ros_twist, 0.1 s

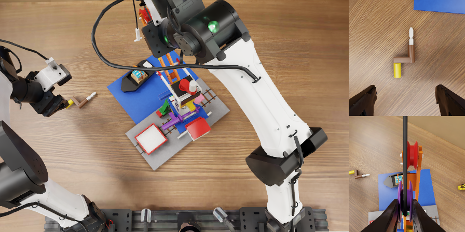R 404 60 336, 52 35 -78, 52 -85 -3, 15. L 344 363 114, 24 -28 -93, -74 -68 2, 62. Camera 29 21 890, 31 1 -95, -1 -100 -1

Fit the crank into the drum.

right_twist: {linear: {x: 0.005, y: 0.000, z: 0.011}, angular: {x: 0.01, y: -0.05, z: -0.02}}
right_gripper: {position: 0.000}
left_twist: {linear: {x: 0.000, y: 0.000, z: 0.000}, angular: {x: 0.00, y: 0.00, z: 0.00}}
left_gripper: {position: 0.063}
